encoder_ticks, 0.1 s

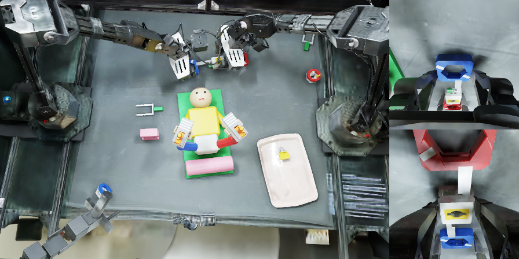R joints -33 25 10 16 45 124, 215 -47 14, -6 25 -97, -97 -25 0, 35. L joints 26 17 27 -14 15 22, 190 48 16, 15 -48 -86, 96 28 1, 54. Camera -292 25 909, 28 0 -96, 5 -100 1
1671,2332,2164,2226,2557,3454,35,2343,2238,2352,1892,2223,2294,54

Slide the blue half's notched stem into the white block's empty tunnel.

1672,2338,2160,2223,2566,3455,0,2330,2250,2334,1903,2234,2296,13
